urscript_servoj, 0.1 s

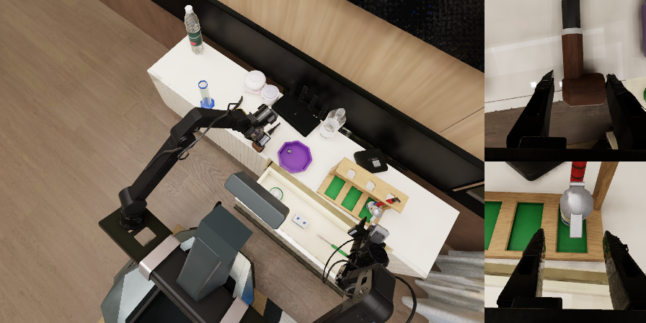R joints -5 106 -30 -81 7 0, 463 -346 264, 93 7 -35, 7 -100 1, 46. L joints -22 118 -105 26 13 -6, 501 167 221, 39 -9 -92, -16 -99 2, 47. Camera 120 -45 1140, 25 21 -94, 64 -77 0
servoj([-0.0861, 1.8571, -0.5253, -1.4057, 0.1190, -0.0047]) # right
rq_move(135) # right
servoj([-0.3922, 2.0595, -1.8317, 0.4538, 0.2200, -0.1059]) # left
rq_move(132) # left

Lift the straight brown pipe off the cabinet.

servoj([-0.0862, 1.8569, -0.5253, -1.4046, 0.1190, -0.0047]) # right
servoj([-0.3960, 2.0693, -1.8075, 0.4295, 0.2728, -0.1572]) # left
rq_move(134) # left
